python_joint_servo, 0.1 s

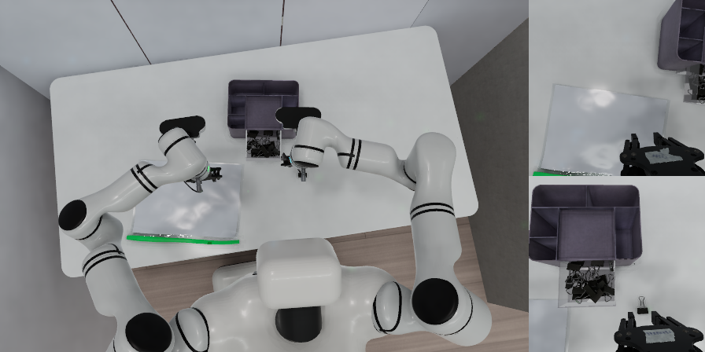R joints 66 99 -134 -83 60 85 79, 330 -86 110, 10 -2 -99, -13 -99 0, 31. L joints -55 -90 -55 -88 -65 91 121, 318 155 124, 0 0 -100, 1 -100 0, 30. Camera 119 28 1183, 17 -2 -98, -13 -99 0
right.servo_j([1.149, 1.729, -2.344, -1.441, 1.050, 1.492, 1.377])
right.gripper.move(0.031)
left.servo_j([-0.960, -1.570, -0.963, -1.531, -1.129, 1.595, 2.107])
left.gripper.move(0.030)

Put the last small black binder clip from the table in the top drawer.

right.servo_j([1.060, 1.722, -2.379, -1.466, 1.051, 1.457, 1.341])
right.gripper.move(0.030)
